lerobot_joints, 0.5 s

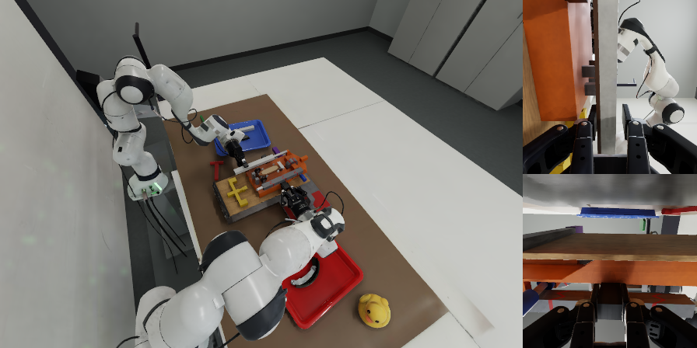R joints -9 35 19 -108 89 102 35, 587 -64 123, -2 100 1, -100 -2 -2, 25. L joints -23 9 11 -140 -101 94 60, 457 95 154, 6 -100 0, 0 0 100, 31. Camera 245 -528 951, 26 55 -79, 90 -43 0
{"right_j1.pos": -9.2, "right_j2.pos": 35.4, "right_j3.pos": 18.9, "right_j4.pos": -108.1, "right_j5.pos": 88.9, "right_j6.pos": 101.8, "right_j7.pos": 35.1, "right_grip.pos": 29, "left_j1.pos": -23.0, "left_j2.pos": 9.1, "left_j3.pos": 10.9, "left_j4.pos": -139.7, "left_j5.pos": -101.1, "left_j6.pos": 93.6, "left_j7.pos": 60.1, "left_grip.pos": 35}

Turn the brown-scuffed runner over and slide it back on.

{"right_j1.pos": -8.9, "right_j2.pos": 35.5, "right_j3.pos": 18.9, "right_j4.pos": -108.4, "right_j5.pos": 89.0, "right_j6.pos": 102.3, "right_j7.pos": 36.1, "right_grip.pos": 0, "left_j1.pos": -22.9, "left_j2.pos": 9.6, "left_j3.pos": 10.9, "left_j4.pos": -139.1, "left_j5.pos": -100.6, "left_j6.pos": 93.6, "left_j7.pos": 60.1, "left_grip.pos": 0}
